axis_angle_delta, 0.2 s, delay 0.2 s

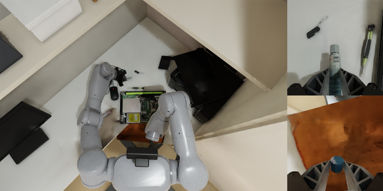R 223 -77 -43, 16 -5 -99, 25 97 -1, 19. L 571 142 43, 18 -47 -86, -94 -34 -1, 14. Camera 67 0 1232, 31 1 -95, 4 -100 1

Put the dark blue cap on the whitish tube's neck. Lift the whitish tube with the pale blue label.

right position: 0.5 0.9 7.9; rotation: 0.63 0.19 0.75 5.3; gripper: 0.0
left position: -6.4 -1.4 3.3; rotation: -0.19 -0.32 -0.93 23.2; gripper: 0.0
